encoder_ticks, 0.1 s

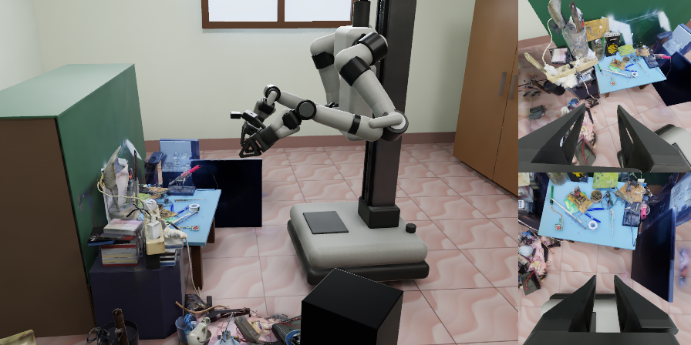R joints 24 1 -9 -137 -8 84 2, 453 -149 268, 50 0 -87, 0 -100 0, 28. L joints 28 42 22 -143 28 52 -23, 480 247 353, 72 -33 -61, -42 -91 0, 50. Torso joints 360. Base. Camera 608 1744 830, -11 -93 -34, -99 12 0
2323,2059,1941,494,1959,3006,2073,28,2363,2527,2300,422,2363,2638,1787,50,360,0,0,2048

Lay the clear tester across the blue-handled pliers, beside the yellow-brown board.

2323,2059,1941,494,1959,3006,2073,28,2363,2527,2300,422,2362,2639,1787,52,360,10,2,2048
